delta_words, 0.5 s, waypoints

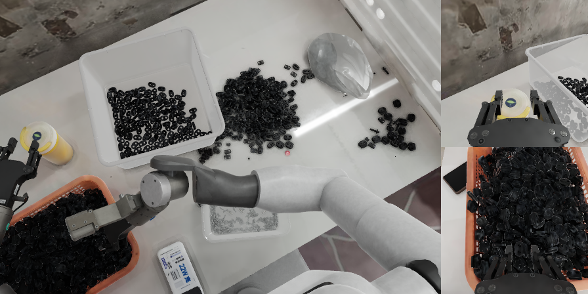R -263 893 53, -64 70 -32, -45 0 89, 28. L -419 805 242, 13 19 97, 99 0 -13, 40. Camera 1016, 0 96 28, 100 0 0

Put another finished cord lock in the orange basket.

R right 12 up 14 away 5 tipaway 0 L close 1
